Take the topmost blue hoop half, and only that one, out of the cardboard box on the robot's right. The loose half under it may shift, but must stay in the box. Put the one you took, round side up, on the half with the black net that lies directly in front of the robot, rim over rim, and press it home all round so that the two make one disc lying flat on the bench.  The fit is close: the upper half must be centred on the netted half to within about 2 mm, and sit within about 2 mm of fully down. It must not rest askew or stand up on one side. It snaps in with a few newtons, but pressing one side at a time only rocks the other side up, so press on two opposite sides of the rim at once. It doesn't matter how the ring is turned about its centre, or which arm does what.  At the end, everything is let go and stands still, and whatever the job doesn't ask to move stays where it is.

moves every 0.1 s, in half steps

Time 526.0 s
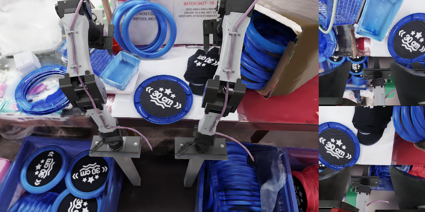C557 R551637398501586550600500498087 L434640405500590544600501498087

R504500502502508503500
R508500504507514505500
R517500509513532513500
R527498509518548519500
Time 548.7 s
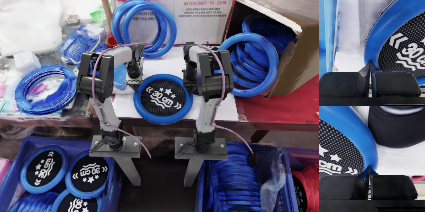C557 R529704395500600505600500492000 L463702403501599514600500495000

R500516487 L495530478488500502500
R503514488 L498514488
R503516488 L498514488
R502516486 L498514488
R502516486 L498514488
R503514488 L498514488
R502514486 L501514489
R503514488 L501514489
R503514488 L498514488
R503514488 L498514488
R503514488 L498514488
R503502488 L500492487
R503492488 L500470487
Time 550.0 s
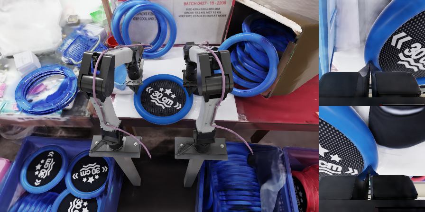C557 R529704395500600505600501492000 L462704400500600509600501495000

R502462493499502496514 L501430494497500500514
R504434502502504493506 L504390512508500497510
R504406537518512484506 L509368534522500493537
R506390569534518473500 L506364531527500492528
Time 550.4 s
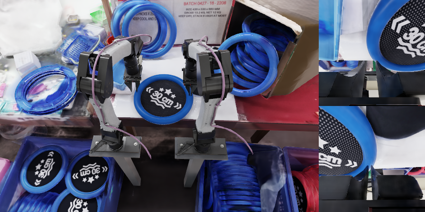C557 R529697394505600501600495492005 L462691398498600504600502495030

R510388587546526461513 L504366525528500490540
R519390592550534453511 L502372522527500492533
R529396594552540446516 L501390520525502493537
R536406594552544443510 L498406517522502493521
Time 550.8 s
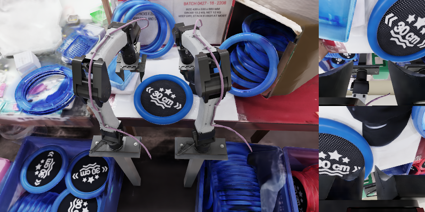C557 R528682407527594521595477478024 L462675400501599512600500495081

R550436588550546440515 L497436512516500495509
R560454582551546439510 L497454510515500496500
R575474576553546438514 L498466507512500496500
R582484575556544438509 L498468504512500496500
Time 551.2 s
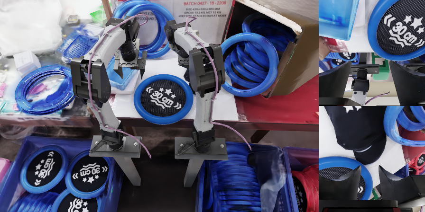C557 R533680418553579530582461458039 L462672401501599513600500495086

R588492566554542439513 L499468506512500496500
R592502552547542437509 L499468506512500496500
R590504543541540439512 L499472506510500497500
R589500539541538442507 L498482501506500498500
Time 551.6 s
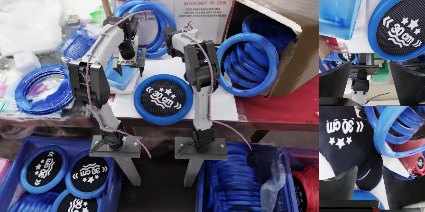C557 R544685431579549536558455432057 L462668401502598518600499495086

R574492526534532453507 L498494501
R560484514526526462500
R539480507520516474500
R527476504515512483500
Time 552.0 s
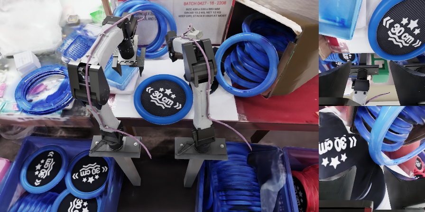C557 R550687434589533532544455423061 L461668401502598519600499495086

R522478498508508488500
R519482498508508491500
R516484500508506494500
R516486500508506494500
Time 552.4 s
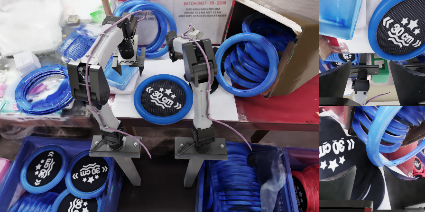C557 R551685434590530531542455421061 L461668401502598519600499495086

R513488500505504496500
R506490501
R501494502
R500494503
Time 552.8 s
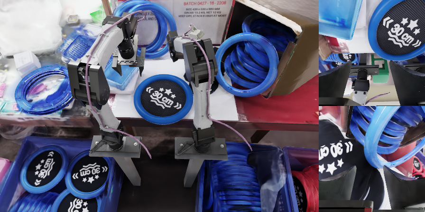C557 R553685434591528530540455420061 L461668401502598519600499495086

R498496501
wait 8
R512502506
R525508509
R548520506494496499500
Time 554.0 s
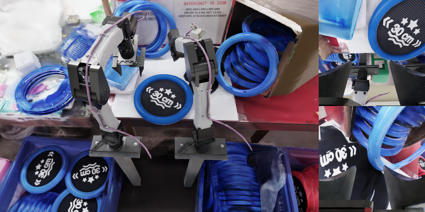C557 R554685437591527531540463416061 L461668401502598519600499495086

R566532496486494498500
R565528492478492497500
R558522492473492496500
R539516495478492497500
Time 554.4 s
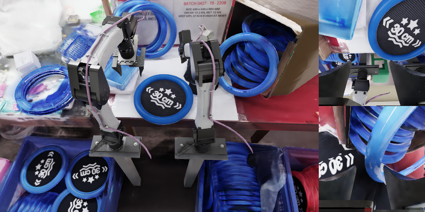C557 R565689439591526531539462416061 L461668401502598519600499495086

R528514493480492498500
R515514490484492500500
R507514489484494500500
R501512489487494500460
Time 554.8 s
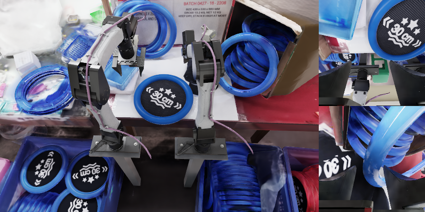C557 R568689440591526532540458419053 L461668401502598519600499495086

R500508490491496502460
R500510490493496501460
R500508490494496502464
R499506493494496502464
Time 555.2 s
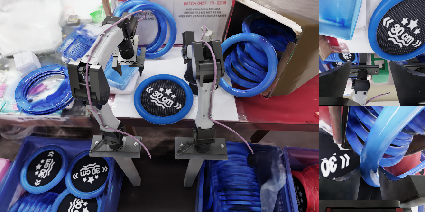C557 R568690438591527531541456420037 L461668401502598519600499495086

R499504498497498502464
R483492498
R468482498
R454468506507498502490
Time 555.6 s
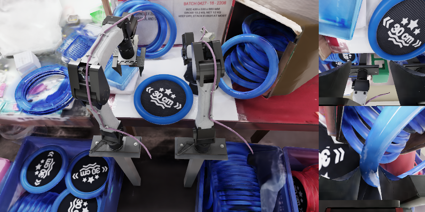C557 R567691435591530529541449425037 L461668401502598519600499495086

R445452518517500502490
R459450522521502501490
R479458522524504499490
R492466516520506497490
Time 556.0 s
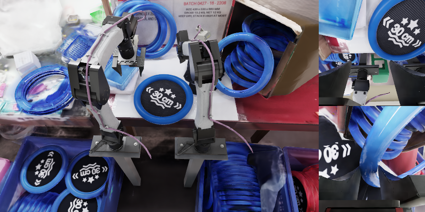C557 R561689436589532531544451424037 L461668401502598519600499495086

R494468512515504496490
R496468511513504494490
R496468511513504494490
R497470510511504494490
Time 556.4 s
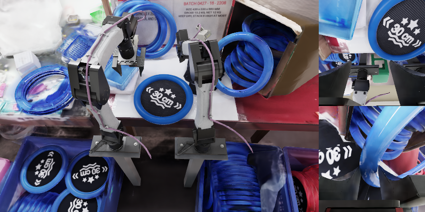C557 R561688437590531532543454422037 L461668401502598519600499495086

R498478507508502497490
R501488502
R502496499
hold
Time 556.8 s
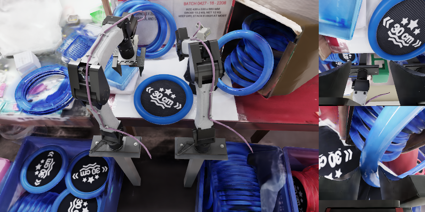C557 R561685437590528532542456420037 L461668401502598519600499495086

hold
hold
R495498497
R491494495496500501490
R478482489491498505490
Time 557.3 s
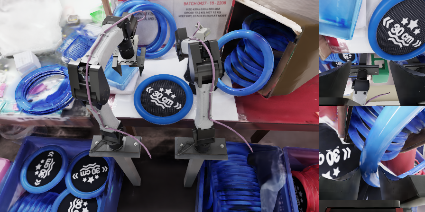C557 R560685436591529531542452423037 L461668401502598519600499495086

R470470491495498509490
R461462490496498514490
R457460491496496518490
R453460492498496520490
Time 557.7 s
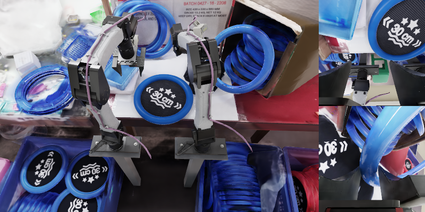C557 R555677432589535529545446429037 L461668401502598519600499495086

R450462489495496519490
R449470481491492520490
R449478477488488520490
R450484466480480516490
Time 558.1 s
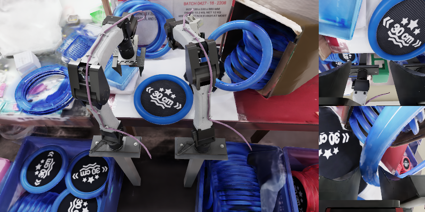C557 R547670428585543531552445435037 L461668401502598519600499495086

R449484459474472516490
R450484450467466513490
R457490440459462510490
R461498434452460507490
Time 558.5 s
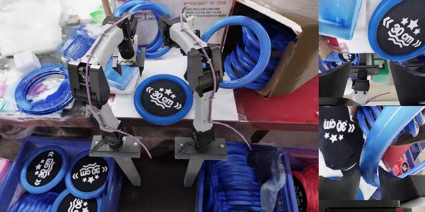C557 R539663421576552540565443450037 L461668401502598519600499495086

R464502432448458505490
R467500432451456506490
R469498435454456506490
R475498436458454505490
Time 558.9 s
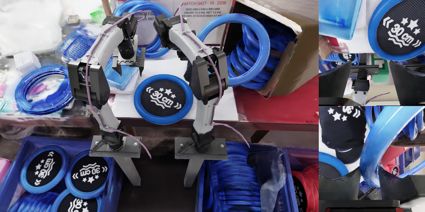C557 R534657411565562545575438476037 L461668401502598519600499495086

R479500438461454505490
R484502438464452503490
R488504440467450503490
R492504442467448503490
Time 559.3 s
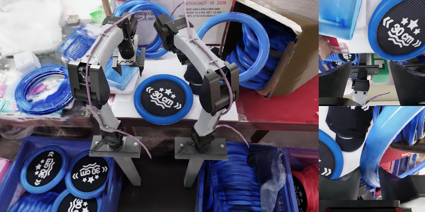C557 R533652402552568551580440500037 L461668401502598519600499495086

R493504447470448504490
R496504450471446505490
R497506451470446504490
R496508457470448504490
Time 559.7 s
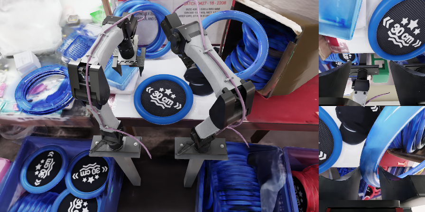C557 R534647394536573558579443523037 L461668401502598519600499495086

R499510460471450502490
R499518470473460501490
R498522478476468501490
R494528489479478499490
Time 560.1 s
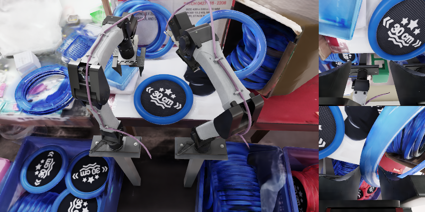C557 R536645389525577559574446540037 L461668401502598519600499495086

R492530496482486499490
R493530498484490500490
R493528498486494501490
R495528497486496501490
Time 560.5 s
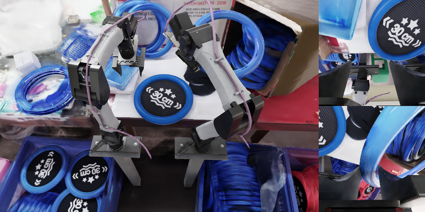C557 R535645389523578558572446544037 L461668401502598519600499495086

R496528498486496501490
R496524498487498500490
R496518501492498499490
R496512501
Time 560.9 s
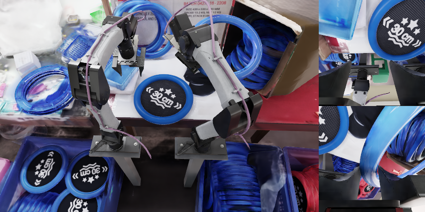C557 R535648388522581555572449547037 L461668401502598519600499495086

R498506501
hold
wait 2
R510500510
R521500517501500502490
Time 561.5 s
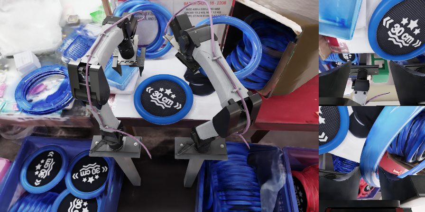C557 R535648388522581554572449547037 L461668401502598519600499495086

R543500532501502504490
R558500541501500507490
R541500529498496504490
R538500531498490504490
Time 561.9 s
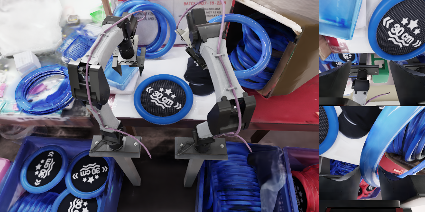C557 R545649394523582553576451543037 L461668401502598519600499495086

R545496541501492507490
R539494536502494506490
R538490539505492506490
R546480548509492508490
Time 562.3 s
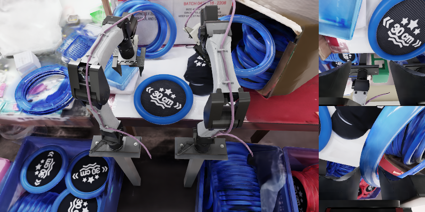C557 R554651399521583551577454544037 L461668401502598519600499495086

R538478541509494505490
R536478543509492505490
R542476546511490507490
R557474552511492507490
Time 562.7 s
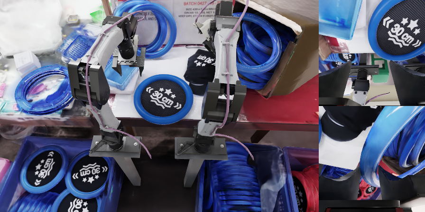C557 R563651404519584551579456543037 L461668401502598519600499495086

R558476554509490505490
R554476552508490504490
R552474553506490501490
R553472547502490499490
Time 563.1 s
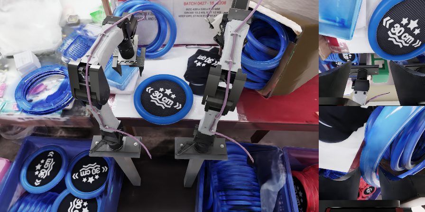C557 R572652410518585550579458544037 L461668401502598519600499495086

R554476542496490495490
R555478538493490495490
R555480538493492495490
R555480538493492495490
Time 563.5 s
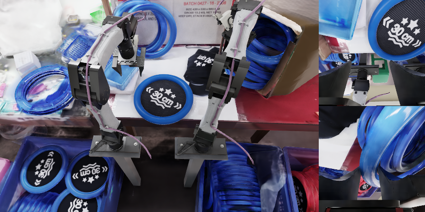C557 R583651416518589542578461549037 L461668401502598519600499495086

R550482534493492495490
R538482529498494494490
R533482522499494496490
R528482519
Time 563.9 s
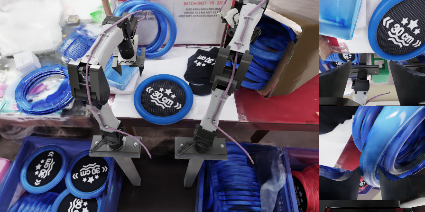C557 R589652420517591538576463554037 L461668401502598519600499495086

R528484519500498497490
R524486517
R517486515
R517486512503498498490
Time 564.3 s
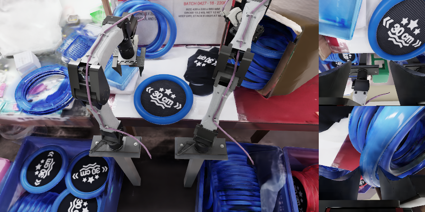C557 R592652422517592536576464555037 L461668401502598519600499495086

R516486510502498499490
R519490511
R516492510
R510492510
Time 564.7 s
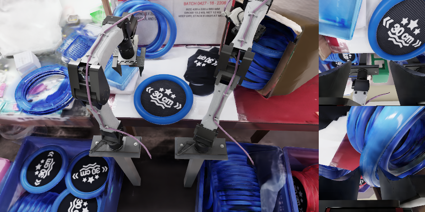C557 R594653423517592534575465556037 L461668401502598519600499495086

R507488509503500500490
R506486508
R506488508
R504488505
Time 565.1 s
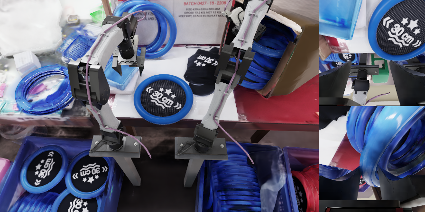C557 R594653423517593534575466556037 L461668401502598519600499495086

R504486505
R504486505
R502490503
R501496502
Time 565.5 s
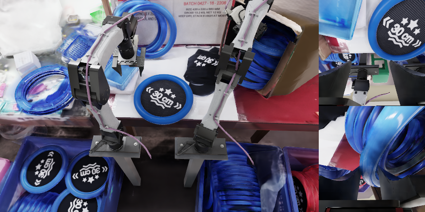C557 R595651423517592535575465556037 L461668401502598519600499495086

hold
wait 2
R498500501501498502514
R498500501501498502511
R498500501501500502510
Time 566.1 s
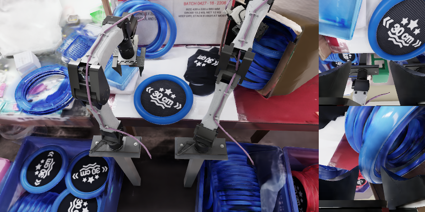C557 R595651423517592535575465556048 L461668401502598519600499495086

hold
hold
hold
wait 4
R499496498502502496500
